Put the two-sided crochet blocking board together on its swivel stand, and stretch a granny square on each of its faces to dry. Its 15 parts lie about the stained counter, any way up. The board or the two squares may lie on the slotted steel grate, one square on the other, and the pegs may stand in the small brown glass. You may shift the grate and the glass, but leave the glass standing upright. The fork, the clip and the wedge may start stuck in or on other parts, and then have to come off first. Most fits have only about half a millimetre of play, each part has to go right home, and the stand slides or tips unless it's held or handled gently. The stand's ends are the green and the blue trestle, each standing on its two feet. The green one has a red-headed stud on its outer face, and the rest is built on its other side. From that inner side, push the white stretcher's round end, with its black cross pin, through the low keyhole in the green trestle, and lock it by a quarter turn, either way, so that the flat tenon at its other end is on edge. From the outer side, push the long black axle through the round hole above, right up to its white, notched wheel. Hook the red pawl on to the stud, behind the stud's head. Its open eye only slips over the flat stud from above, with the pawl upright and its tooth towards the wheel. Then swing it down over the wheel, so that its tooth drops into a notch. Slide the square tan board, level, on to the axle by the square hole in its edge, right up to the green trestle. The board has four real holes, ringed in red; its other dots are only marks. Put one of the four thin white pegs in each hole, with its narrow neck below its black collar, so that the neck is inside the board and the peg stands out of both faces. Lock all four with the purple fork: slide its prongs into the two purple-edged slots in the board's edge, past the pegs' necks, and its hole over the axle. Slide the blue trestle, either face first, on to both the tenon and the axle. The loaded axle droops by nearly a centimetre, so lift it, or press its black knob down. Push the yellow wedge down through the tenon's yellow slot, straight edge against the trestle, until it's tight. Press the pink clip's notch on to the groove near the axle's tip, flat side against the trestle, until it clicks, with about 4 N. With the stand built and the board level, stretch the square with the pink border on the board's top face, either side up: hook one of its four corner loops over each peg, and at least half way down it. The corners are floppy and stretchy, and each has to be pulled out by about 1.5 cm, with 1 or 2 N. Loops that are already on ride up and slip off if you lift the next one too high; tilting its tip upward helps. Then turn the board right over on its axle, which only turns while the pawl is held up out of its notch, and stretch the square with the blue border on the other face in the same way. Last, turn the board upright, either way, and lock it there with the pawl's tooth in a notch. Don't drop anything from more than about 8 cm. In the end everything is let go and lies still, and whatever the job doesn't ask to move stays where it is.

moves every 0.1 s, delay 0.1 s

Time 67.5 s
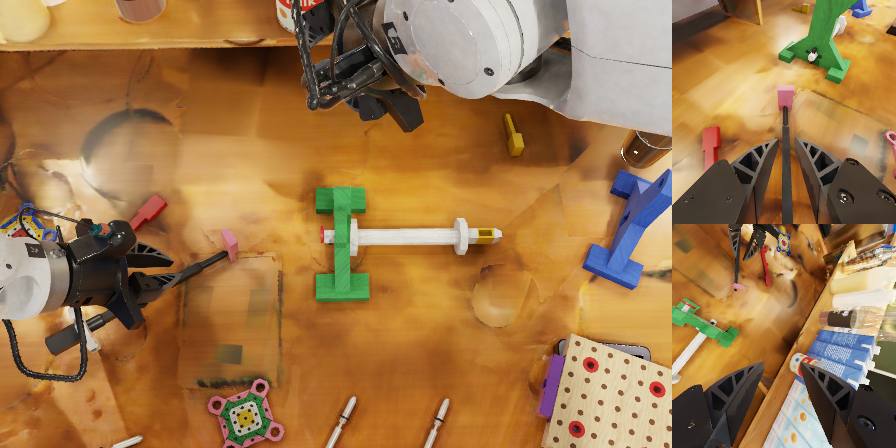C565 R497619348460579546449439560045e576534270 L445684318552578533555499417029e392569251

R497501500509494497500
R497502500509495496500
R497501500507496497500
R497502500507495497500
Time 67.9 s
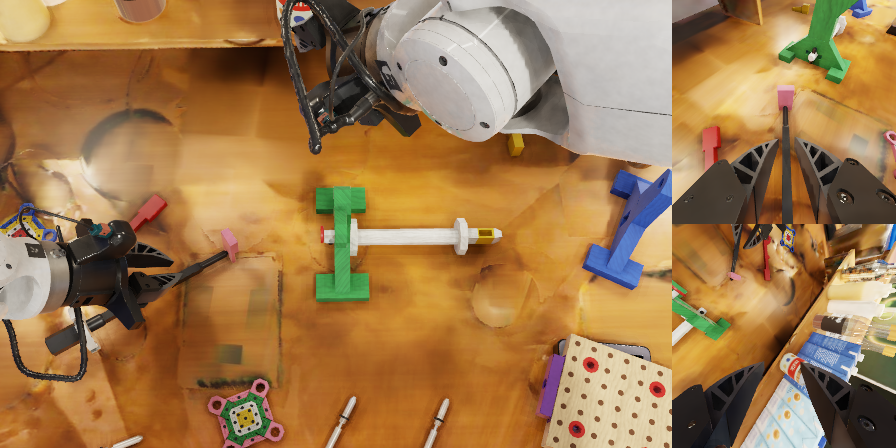C565 R495619347458574553441434546045e574533268 L445684318552578533555499417029e392569251

R497501501509495497500
R497502500509495497500
R498501499507496498500
R498501500507495498500
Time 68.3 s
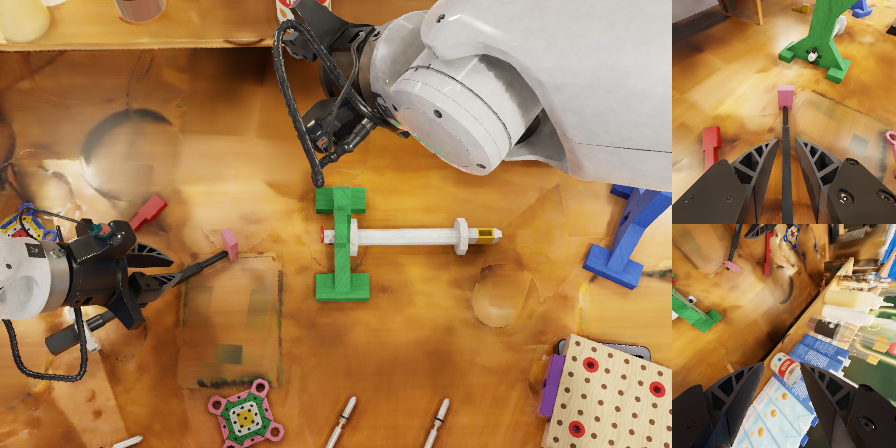C565 R493619347457569558436431534045e573532268 L445684318552578533555499417029e392569251

R497501501509494497500
R497502501509494496500
R498502500507496497500
R500501500503498499500
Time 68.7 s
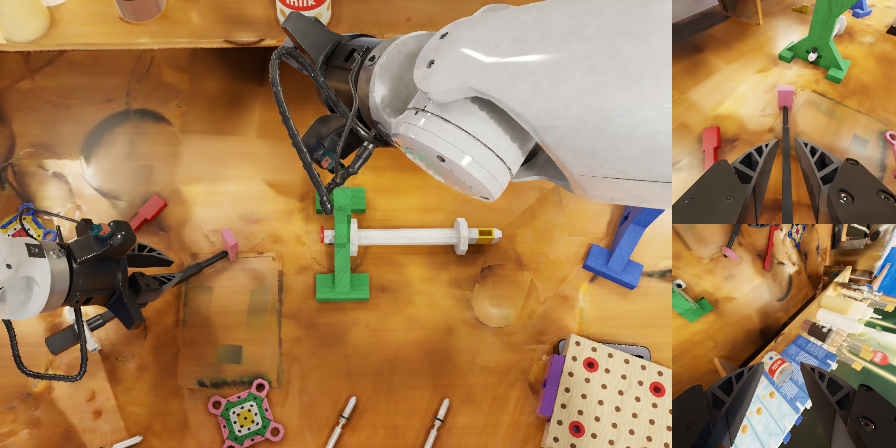C565 R491618348454563563432430521045e571531267 L445684318552578533555499417029e392569251

hold
hold
hold
hold
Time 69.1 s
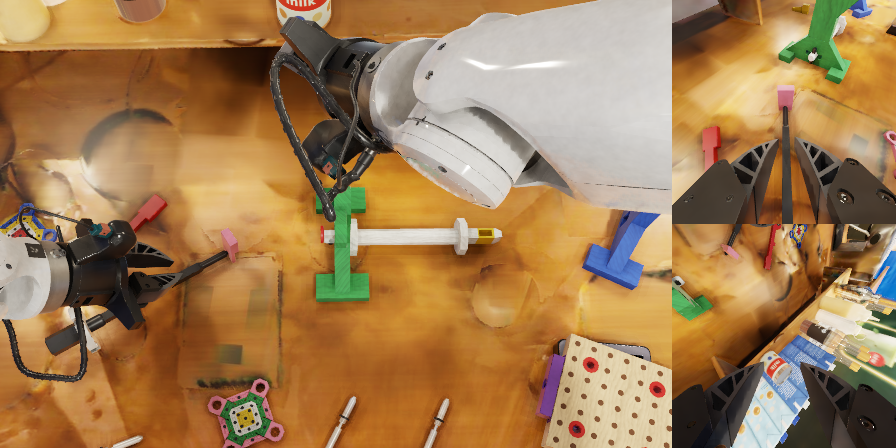C565 R491619347454563563431430519045e571531267 L445684318552578533555499417029e392569251

R497500501506495498500
R493500501512490497500
R492502499512487496500
R493504498510486496500
R494503499510485496500
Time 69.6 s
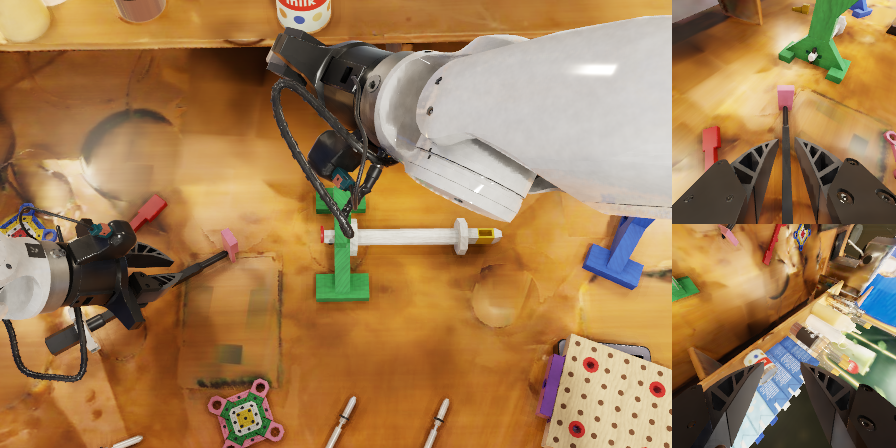C565 R488618348446554564427431497045e569531268 L445684318552578533555499417029e392569251

R494504499509484496500
R493504500509484496500
R493502501509484496500
R493502501509484496500
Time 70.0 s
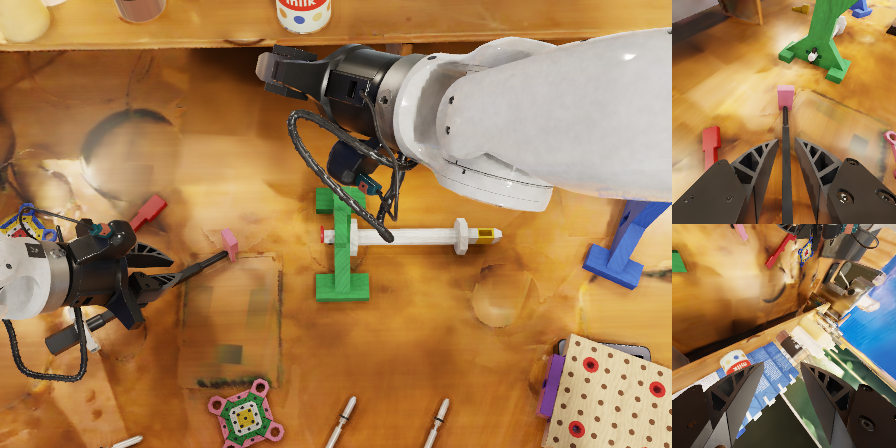C565 R484618347434549557428438469045e567532269 L445684318552578533555499417029e392569251

R494502502509484496500
R494502501509484496500
R493501502509485496500
R493502502509485496500
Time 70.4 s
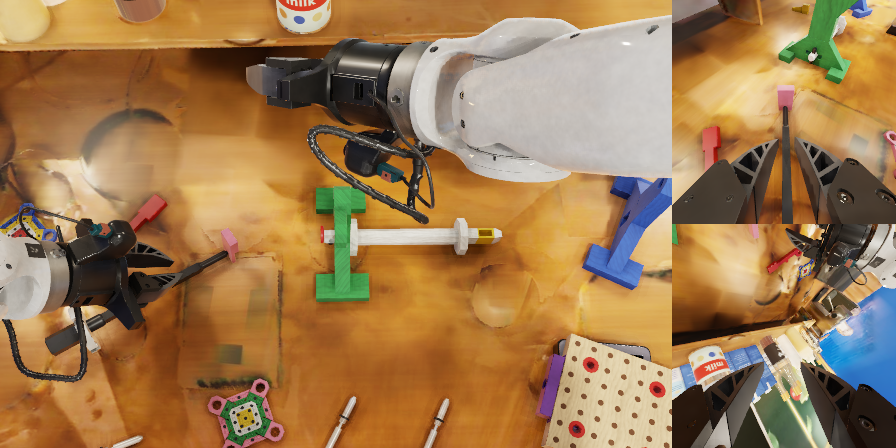C565 R481618347424546546435448445045e565533272 L445684318552578533555499417029e392569251

R493502501509484496500
R493502502509484496500
R492501502509484496500
R492501502509484496500
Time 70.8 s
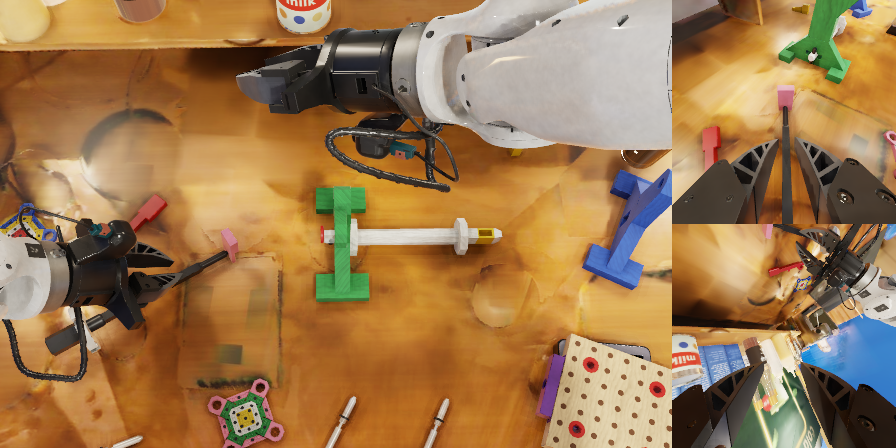C565 R478618346417545532449460424045e562536275 L445684318552578533555499417029e392569251

R492501502510484497500
R492501502510484497500
R492502501509484496500
R492504501509484496500
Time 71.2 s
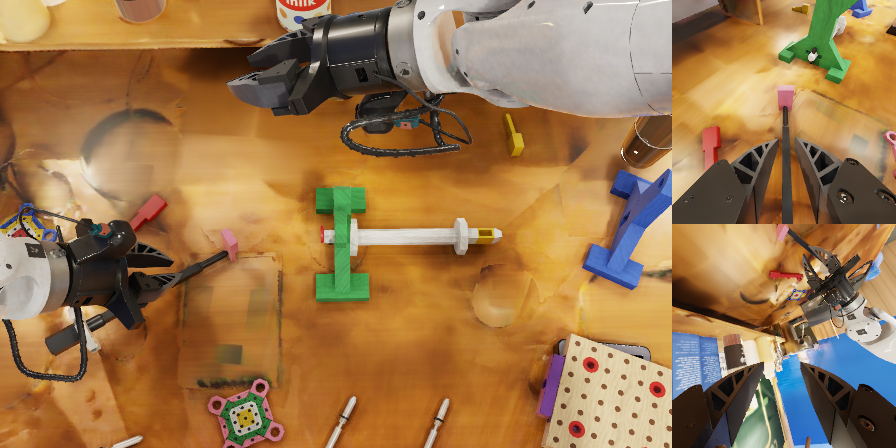C565 R474618346413546518468473409045e558539279 L445684318552578533555499417029e392569251

R492506500509483496500
R494511499507486496500
R495513499506489496500
R496515497505490496500
